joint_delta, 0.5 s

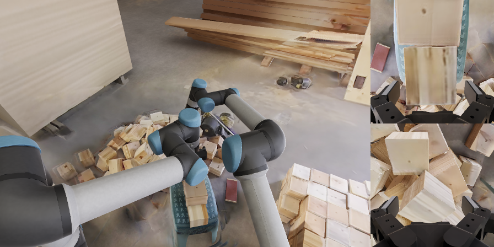R joints -166 -32 43 -101 -75 93, 774 10 376, -6 25 -97, -98 -19 2, 85. L joints -237 -81 103 -112 -90 116, 405 15 491, -1 0 -100, -13 99 0, 84. Camera -71 42 1226, 71 -2 -71, -5 -100 -2

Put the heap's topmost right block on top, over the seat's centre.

R515548458490489479501 L500500500500500500501
